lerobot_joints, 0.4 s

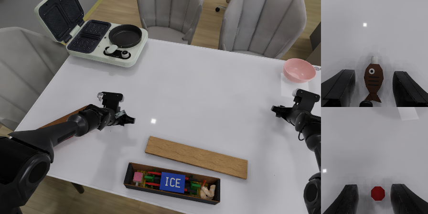R joints -9 138 -113 -3 20 6, 631 -396 24, 71 -13 -69, -19 -98 -1, 33. L joints -7 114 -66 8 14 -15, 458 248 20, 54 0 -84, 0 -100 0, 37. Camera 105 -3 695, 54 12 -83, 22 -97 0
{"right_j1.pos": -9.0, "right_j2.pos": 138.5, "right_j3.pos": -112.7, "right_j4.pos": -3.1, "right_j5.pos": 20.1, "right_j6.pos": 5.6, "right_grip.pos": 40, "left_j1.pos": -7.3, "left_j2.pos": 114.2, "left_j3.pos": -66.4, "left_j4.pos": 7.9, "left_j5.pos": 13.5, "left_j6.pos": -15.4, "left_grip.pos": 44}

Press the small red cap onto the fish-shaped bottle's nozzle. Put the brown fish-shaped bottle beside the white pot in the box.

{"right_j1.pos": -9.2, "right_j2.pos": 138.9, "right_j3.pos": -112.8, "right_j4.pos": -2.6, "right_j5.pos": 20.8, "right_j6.pos": 5.2, "right_grip.pos": 41, "left_j1.pos": -7.3, "left_j2.pos": 114.3, "left_j3.pos": -66.5, "left_j4.pos": 7.4, "left_j5.pos": 13.7, "left_j6.pos": -15.0, "left_grip.pos": 45}
